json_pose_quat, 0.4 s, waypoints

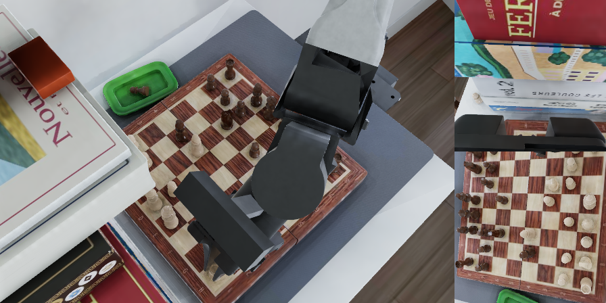R 378 119 56, 81 0 -59, 0 -100 1, 11. Camera 438 209 573, -30 -34 -89, -75 66 -1
{"arm": {"position": [0.378, 0.119, 0.056], "rotation": [0.002, 0.892, 0.004, 0.453], "gripper": 0.011}}

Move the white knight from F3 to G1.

{"arm": {"position": [0.327, 0.094, 0.097], "rotation": [0.000, 0.890, 0.008, 0.455], "gripper": 0.024}}
